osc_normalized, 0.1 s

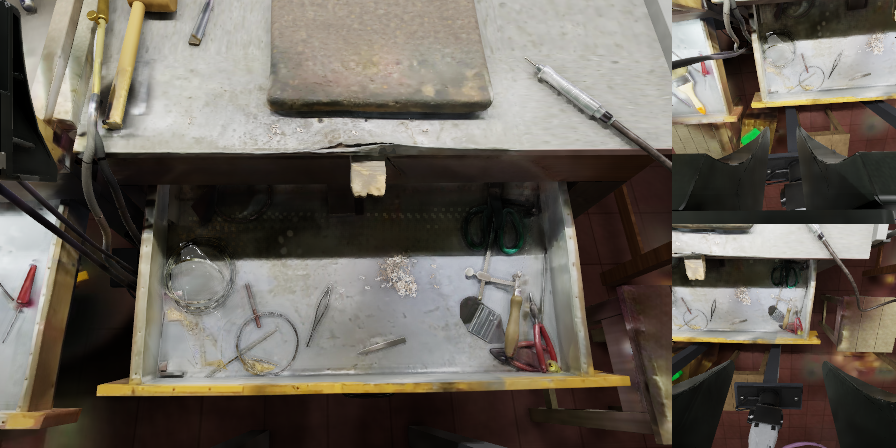R 275 -272 317, 49 1 -87, 1 -100 0, 87. L 263 257 248, 43 -4 -90, -7 -100 1, 26. Camera 100 43 531, 37 -3 -93, -2 -100 2

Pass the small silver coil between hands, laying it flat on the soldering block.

[0.000, 0.000, 0.000, 0.000, 0.000, 0.000, -1.00, -0.028, -0.026, -0.174, 0.012, 0.036, -0.030, 0.53]
